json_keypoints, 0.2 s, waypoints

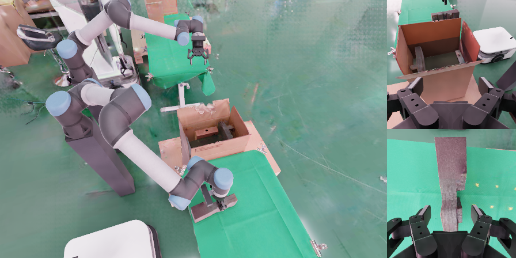R 628 -826 191, 0 0 -100, -5 100 0, 62. L 796 1 403, -20 -74 -65, -97 26 0, 85. Camera 430 -1066 1187, 18 57 -80, 96 -30 0
{"right": {"points": [628.1, -825.8, 311.0, 629.8, -867.1, 191.0, 625.8, -784.9, 190.9]}, "left": {"points": [820.2, 89.2, 481.0, 745.4, 14.7, 403.5, 846.5, -12.7, 403.1]}}

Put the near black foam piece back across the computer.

{"right": {"points": [633.0, -831.9, 244.3, 634.6, -873.2, 124.3, 630.6, -790.8, 124.3]}, "left": {"points": [820.4, 89.5, 481.2, 745.6, 14.8, 404.0, 846.9, -12.7, 403.7]}}
